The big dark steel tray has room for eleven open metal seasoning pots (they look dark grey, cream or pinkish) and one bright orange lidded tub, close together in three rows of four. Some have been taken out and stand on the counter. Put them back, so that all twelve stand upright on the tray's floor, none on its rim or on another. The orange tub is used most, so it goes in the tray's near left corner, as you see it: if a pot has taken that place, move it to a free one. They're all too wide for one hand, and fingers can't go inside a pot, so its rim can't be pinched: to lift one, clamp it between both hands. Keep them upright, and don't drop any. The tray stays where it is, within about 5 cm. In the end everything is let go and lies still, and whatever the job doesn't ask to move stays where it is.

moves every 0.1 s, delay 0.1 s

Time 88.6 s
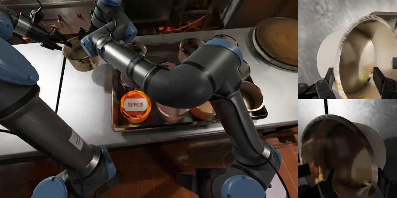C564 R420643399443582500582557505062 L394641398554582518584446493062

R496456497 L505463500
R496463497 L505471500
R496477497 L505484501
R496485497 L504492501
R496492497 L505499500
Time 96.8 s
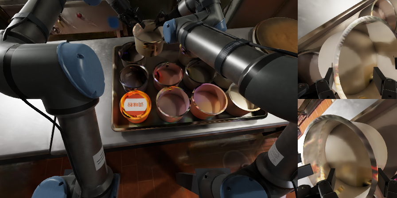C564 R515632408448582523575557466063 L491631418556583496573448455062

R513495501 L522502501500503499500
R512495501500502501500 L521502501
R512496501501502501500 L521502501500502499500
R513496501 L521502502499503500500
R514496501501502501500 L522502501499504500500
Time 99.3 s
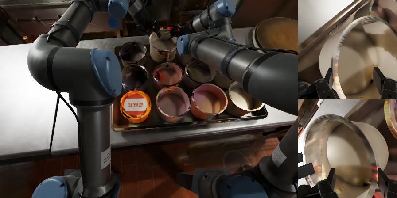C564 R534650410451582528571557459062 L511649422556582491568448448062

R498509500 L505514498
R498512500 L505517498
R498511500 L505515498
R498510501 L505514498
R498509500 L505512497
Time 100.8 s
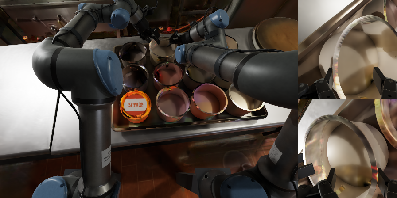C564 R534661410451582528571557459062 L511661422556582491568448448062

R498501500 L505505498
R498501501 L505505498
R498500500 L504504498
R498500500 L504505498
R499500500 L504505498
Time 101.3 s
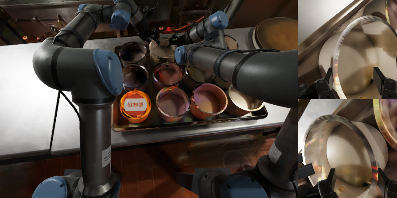C564 R534662410451582528571557459062 L511662422556582491568448448062

R499500500 L503505499
R499501500 L503504499
R500501500 L502504499
R500501500 L502503499
R500501500 L501504499
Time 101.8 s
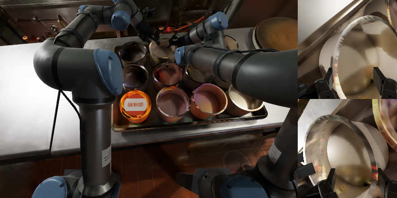C564 R534663410450582528571557459062 L511663422556582490568448448061

R500501500 L501504500
R500501501 L501504500
L501503500
L501503499
L501503499
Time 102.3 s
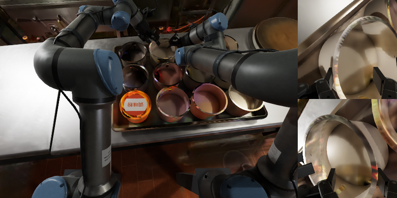C564 R534664410450582528571557459062 L511663423556582490568448448061

L501503499
L501503499
L501503499
L501502499
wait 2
R502500499 L498500501
R504500498 L496500502
R507494496 L493494504
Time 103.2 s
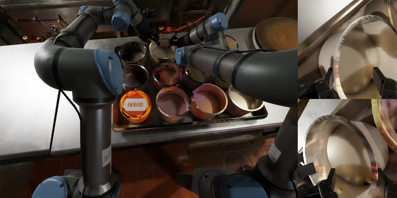C564 R534664410450582528571558459062 L511664422556582490567447448061

R509488494 L490488506
R508467495 L491467506
R506452496 L493451505
R514447482502498495500 L482445490504495504500
R523455467504495490500 L469453476508490507500
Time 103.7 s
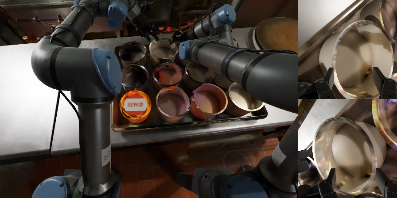C564 R538650408451582528572557460062 L508651423556582490568448448061

R531462455506494486526 L459459465510485510526
R529463455506493486526 L459458466510485510526
R529463454506494486525 L460459466509485510526
R529463454506493485514 L459460465510486510514
R529463455506494485500 L460460466510486509500
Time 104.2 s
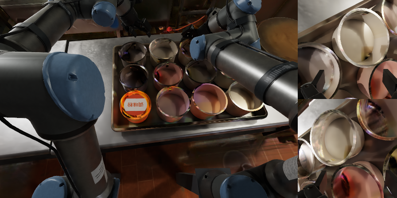C564 R551633388466589532586543472088 L491634407542590513585466460087

R530463455506493486500 L459460465510486510500
R530464455506494486500 L460460466510485509500
R530464454506494486500 L459460465510485510500
R529464454506494486500 L459460465510485509500
R530463455506493486500 L459460464509486510500
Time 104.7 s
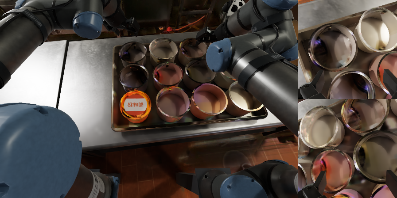C564 R565617368483591538596524484088 L473618391523591534596485476087

R530464455506493486500 L459460464509486510500
R530464455506494485500 L459460464510485510500
R529464454506494486500 L459460464510485509500
R529464455506494486500 L459461464510485509500
R519478471503496491500 L473474478506491506500
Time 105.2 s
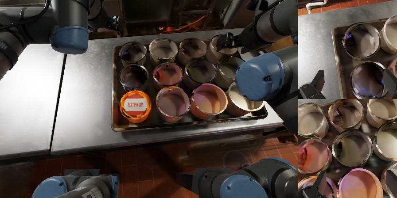C564 R578600348499589546600504496088 L455601375500587549600501497087

R509491487501498496500 L488487490503496503500
L499498501
L499498500
L499497501
L499497500
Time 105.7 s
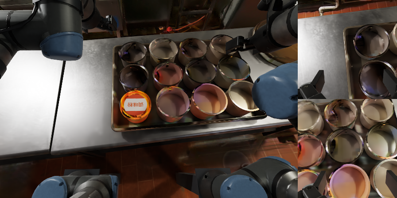C564 R580598345501588547600500498088 L453598372496586551600504501087

L499497500
hold
hold
hold
hold
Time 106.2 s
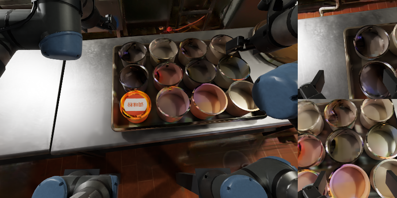C564 R580598345501588547600500498088 L452598372496586551600504501087

hold
hold
hold
hold
hold
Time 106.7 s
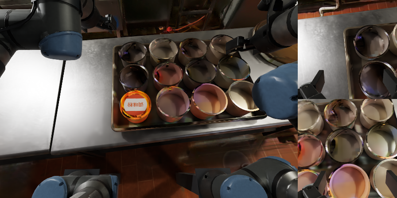C564 R580598345501588547600500498088 L452598372496586551600504501087

hold
hold
hold
hold
hold
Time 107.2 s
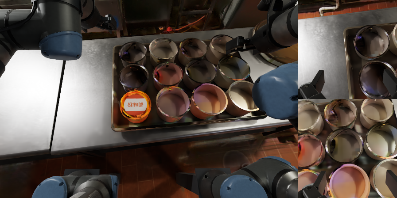C564 R580598345501588547600500498088 L452598372496586551600504501087

done
